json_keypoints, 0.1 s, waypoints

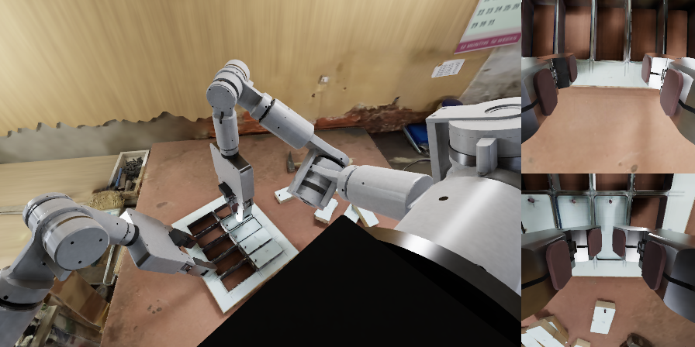R 460 -298 52, -1 -1 -100, 99 -10 -1, 23. L 423 -122 39, -2 -42 -91, -100 6 -1, 102. Base. Head -41 47. Camera 47 -38 774, 51 -45 -73, -66 -75 0
{"right": {"points": [460.9, -296.9, 172.2, 438.1, -296.0, 52.4, 481.2, -300.3, 52.0]}, "left": {"points": [425.1, -71.6, 147.8, 361.8, -118.6, 38.6, 483.6, -125.9, 39.4]}, "base": [0.0, 0.0, 0.000], "head": [-0.716, 0.818]}

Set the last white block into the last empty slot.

{"right": {"points": [459.9, -317.3, 202.5, 432.0, -314.3, 82.5, 488.2, -319.8, 82.5]}, "left": {"points": [425.5, -72.5, 148.0, 361.7, -119.2, 39.1, 483.5, -126.1, 39.0]}, "head": [-0.710, 0.818]}
